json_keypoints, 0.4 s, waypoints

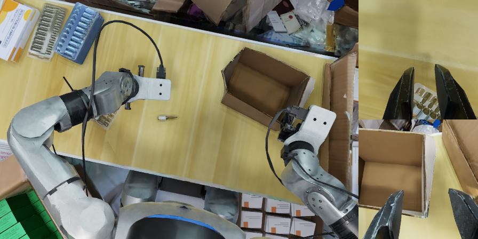R 270 -221 159, 70 -13 -70, -19 -98 0, 46. L 289 135 43, 17 -23 -96, -98 -11 -15, 19. Camera 154 24 866, 9 1 -100, 18 -98 0
{"right": {"points": [185.3, -205.5, 243.2, 275.8, -188.9, 159.3, 263.4, -253.9, 159.2]}, "left": {"points": [267.9, 162.3, 157.5, 269.3, 132.3, 39.7, 307.8, 136.7, 45.6]}}

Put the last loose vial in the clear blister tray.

{"right": {"points": [185.2, -204.5, 242.9, 276.0, -188.6, 159.3, 263.2, -253.5, 159.1]}, "left": {"points": [265.3, 102.2, 157.4, 255.8, 86.6, 37.1, 294.5, 97.5, 39.4]}}
